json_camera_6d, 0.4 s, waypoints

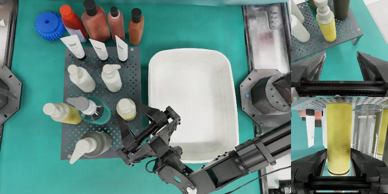R -41 33 467, -64 -67 38, -76 64 -13, 40. L -291 27 402, 65 38 65, -34 92 -20, 57. Camera 691, 5 -18 -98
{"right": {"position": [-0.041, 0.033, 0.467], "rotation": [0.156, 0.376, 0.914, -0.756, 0.641, -0.135], "gripper": 0.040}, "left": {"position": [-0.291, 0.027, 0.402], "rotation": [0.677, 0.087, -0.731, -0.337, 0.919, -0.202], "gripper": 0.057}}

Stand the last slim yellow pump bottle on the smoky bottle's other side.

{"right": {"position": [-0.040, 0.032, 0.460], "rotation": [0.143, 0.386, 0.911, -0.757, 0.636, -0.150], "gripper": 0.000}, "left": {"position": [-0.290, 0.027, 0.402], "rotation": [0.676, 0.090, -0.731, -0.337, 0.920, -0.199], "gripper": 0.057}}
